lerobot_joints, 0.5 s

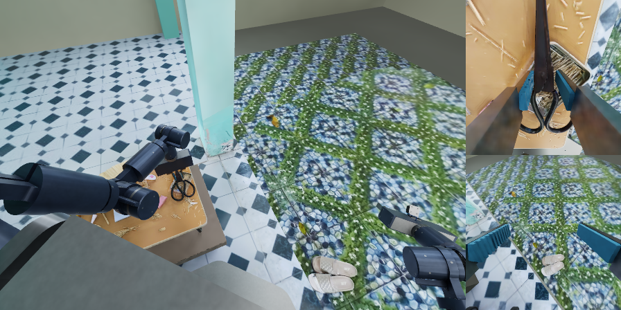R joints 111 -91 72 78 -10 -53 -157, 634 -404 168, 74 0 -68, 0 -100 -1, 92. L joints -116 -97 85 -56 9 81 -45, 527 460 28, 0 1 -100, 71 -71 -1, 29. Torso joints 491. Base. Head 22 52. Camera 145 29 860, 57 23 -79, 38 -93 1
{"right_j1.pos": 110.9, "right_j2.pos": -90.6, "right_j3.pos": 72.2, "right_j4.pos": 77.8, "right_j5.pos": -10.2, "right_j6.pos": -53.0, "right_j7.pos": -157.5, "right_grip.pos": 100, "left_j1.pos": -115.8, "left_j2.pos": -97.0, "left_j3.pos": 85.0, "left_j4.pos": -55.9, "left_j5.pos": 9.0, "left_j6.pos": 81.4, "left_j7.pos": -45.0, "left_grip.pos": 32, "t1.pos": 491.1, "forward.pos": 0.0, "left.pos": 0.0, "turn_left.pos": 0.0, "pan.pos": 22.0, "tilt.pos": 51.9}

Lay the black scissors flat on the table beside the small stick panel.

{"right_j1.pos": 110.9, "right_j2.pos": -90.5, "right_j3.pos": 72.2, "right_j4.pos": 77.8, "right_j5.pos": -10.2, "right_j6.pos": -53.0, "right_j7.pos": -157.5, "right_grip.pos": 100, "left_j1.pos": -111.2, "left_j2.pos": -97.4, "left_j3.pos": 85.5, "left_j4.pos": -76.8, "left_j5.pos": 8.7, "left_j6.pos": 97.7, "left_j7.pos": -31.6, "left_grip.pos": 0, "t1.pos": 491.1, "forward.pos": 0.1, "left.pos": 0.0, "turn_left.pos": 0.0, "pan.pos": 22.0, "tilt.pos": 51.9}
